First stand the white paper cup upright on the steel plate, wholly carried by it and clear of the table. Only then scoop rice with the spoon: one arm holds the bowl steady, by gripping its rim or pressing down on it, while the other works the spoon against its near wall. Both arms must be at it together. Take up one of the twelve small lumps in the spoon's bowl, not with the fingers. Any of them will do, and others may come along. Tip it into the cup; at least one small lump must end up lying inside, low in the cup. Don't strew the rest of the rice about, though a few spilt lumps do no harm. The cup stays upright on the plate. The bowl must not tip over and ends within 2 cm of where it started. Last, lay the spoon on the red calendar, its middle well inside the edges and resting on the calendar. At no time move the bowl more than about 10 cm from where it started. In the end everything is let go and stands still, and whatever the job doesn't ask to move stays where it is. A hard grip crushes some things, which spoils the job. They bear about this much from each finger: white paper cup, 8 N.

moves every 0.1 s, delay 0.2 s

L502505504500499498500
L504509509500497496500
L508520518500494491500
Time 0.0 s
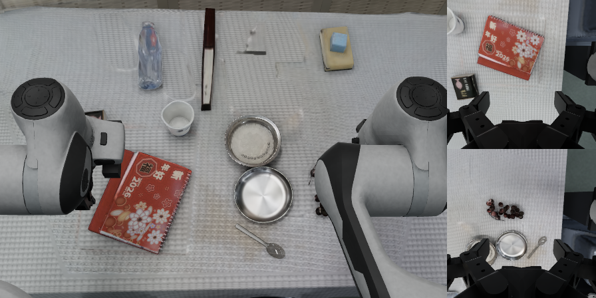C569 R560745327499600502499502400085e563663207 L437750326499600498502498400085e438662210

L513531526500492486500
L512533524499492487500
L513539526498492486500
L515540528498492484500
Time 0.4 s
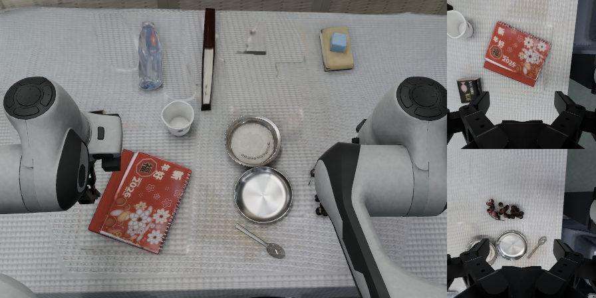C569 R560745327499600502499502400085e563663207 L439752331506600502507501400085e438661213

L516537528499493484500
L515539530500493484500
L516539532501492484500
L515536531501493485500
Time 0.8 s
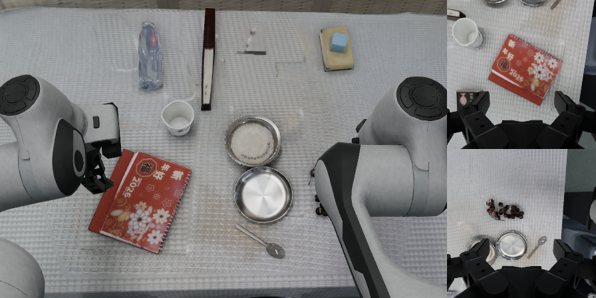C569 R560745327499600502499502400085e563663207 L442762339520598504516500401085e435657225

L515538532501493485500
L514538534502492485500
L513536534502493487500
L512538535502492487500
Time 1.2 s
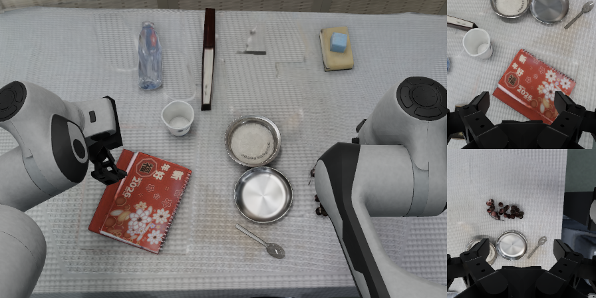C569 R560745327499600502499502400085e563663207 L446771347535593509524500403085e434655238

L513539536503492486500
L512537535503493487500
L510539536504493488500
L510540537504492488500
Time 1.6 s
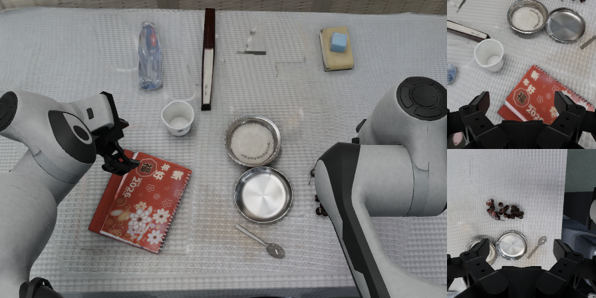C569 R560745327499600502499502400085e563663207 L451780355549586517533500406085e434655252

L510538536504492489500
L509536532504493490500
L509532528503495491500
L509526525503496492500
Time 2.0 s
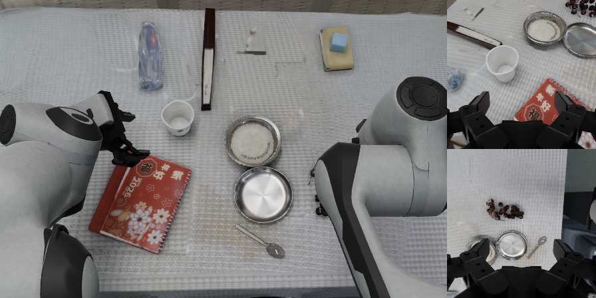C569 R560745327499600502499502400085e563663207 L453789364557578526541500409085e437658267

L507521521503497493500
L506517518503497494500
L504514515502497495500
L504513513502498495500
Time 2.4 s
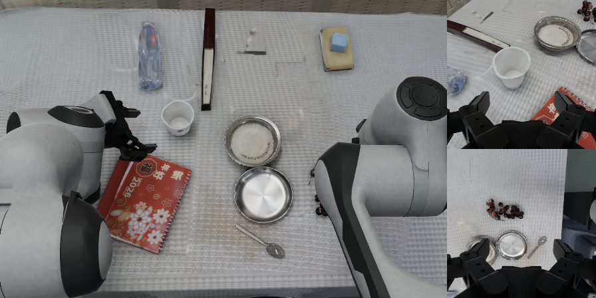C569 R560745327499600502499502400085e563663207 L456796370561573531546500411085e439662277

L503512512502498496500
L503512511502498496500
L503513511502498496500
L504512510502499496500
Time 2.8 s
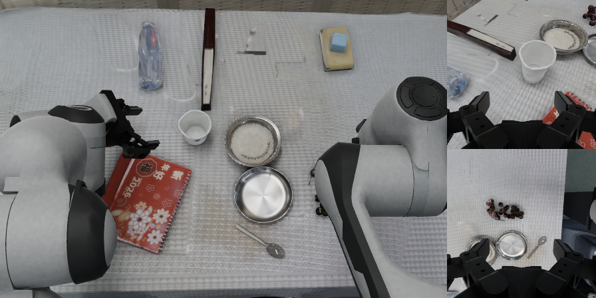C569 R560745327499600502499502400085e563663207 L456798373563570534548499412085e439664281

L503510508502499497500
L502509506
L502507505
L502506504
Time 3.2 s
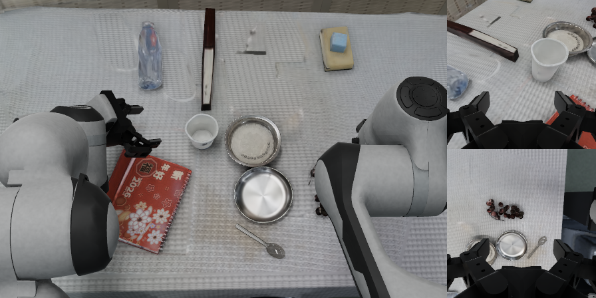C569 R560745327499600502499502400085e563663207 L457799374564568535549499413085e439665283

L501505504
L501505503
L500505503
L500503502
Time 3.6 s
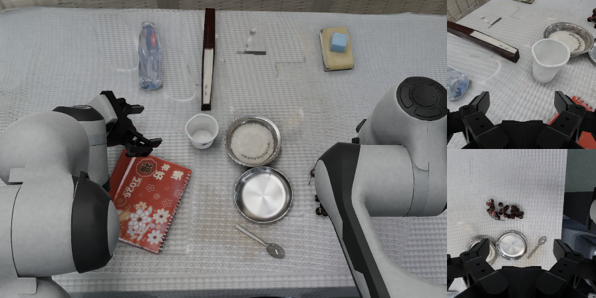C569 R560745327499600502499502400085e563663207 L457800375564568536549500413085e439665284

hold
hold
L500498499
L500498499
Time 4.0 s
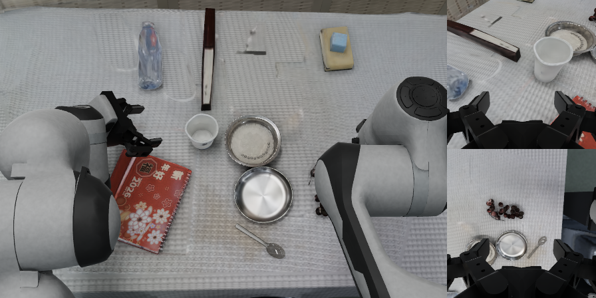C569 R560745327499600502499502400085e563663207 L457801376565567536549499413085e439666286

L500498499
L500498499
L500498499
L500498499
L500498499
L500498499
L500498499
L500498499
L500498499
L500498499
L500498499
L500498499
L500498499
L505501495501500499500
L510503492501500497500
L522509484502501495500
L532515478503501492500
L527515480503501494500
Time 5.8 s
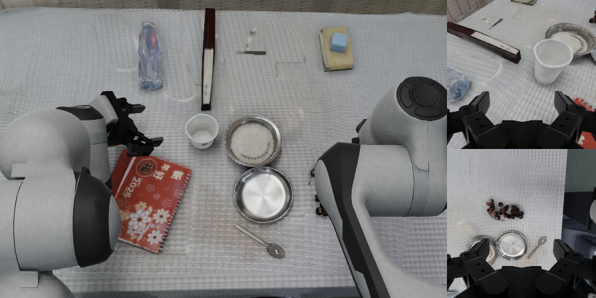C569 R560745327499600502499502400085e563663207 L458801376565566538550500413085e439666286

L529519481503501494500
L530523484503501494500
L533528492503501494500
L535533499501501495500
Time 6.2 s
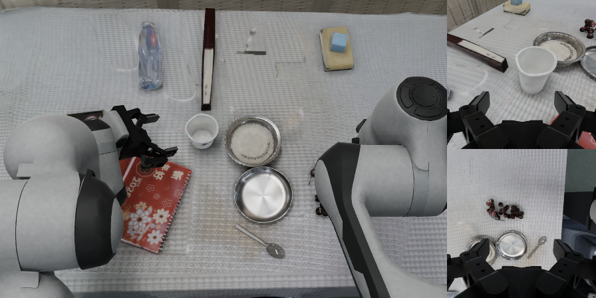C569 R560745327499600502499502400085e563663207 L467803371570559540550500413085e440667286

L525530502500501497500
L522529508
L519527513500501499500
L515523513
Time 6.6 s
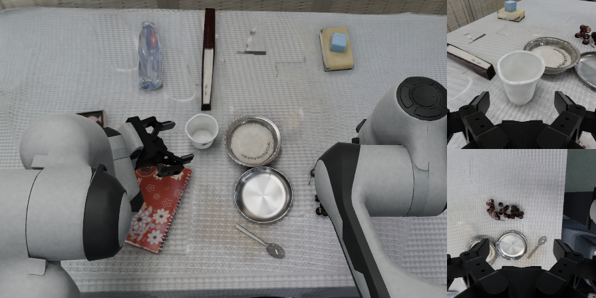C569 R560745327499600502499502400085e563663207 L476808368573554542550500413085e442669290

L516523513
L515523511
L514521510
L513521509
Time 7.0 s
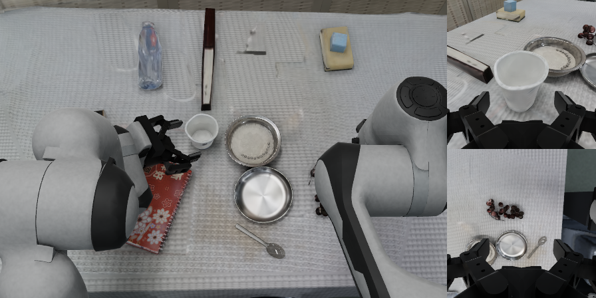C569 R560745327499600502499502400085e563663207 L480811371574552542550500413085e444672294

L511520508
L511520508
L510520508
L508519506
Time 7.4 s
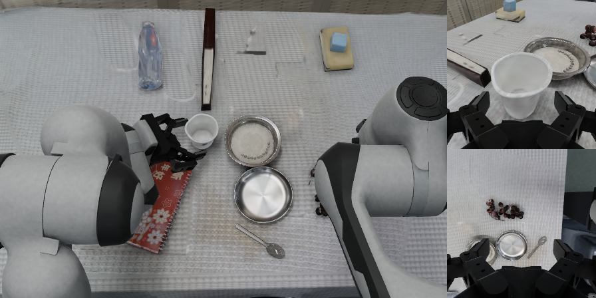C569 R560745327499600502499502400085e563663207 L483812373574552542550499413085e445674296

L508519506
L508519506
L506518505
L505518504
